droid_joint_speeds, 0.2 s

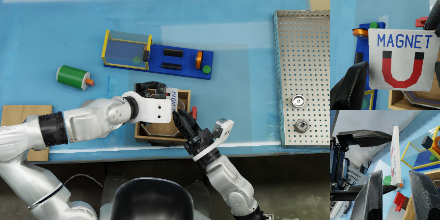R joints 2 -32 13 -42 84 19 -9, 263 -30 175, 75 66 2, 43 -46 -78, 23. L joints -104 69 -88 -30 -67 34 -9, 292 7 177, 41 -59 -70, -89 -8 -45, 60. Camera 81 -17 955, 24 2 -97, 10 -99 0

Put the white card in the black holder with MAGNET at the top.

[-0.17, 0.05, 0.05, 0.10, 0.01, 0.04, -0.05, 0.71, 0.00, 0.00, 0.00, 0.00, 0.00, 0.00, 0.00, 0.36]
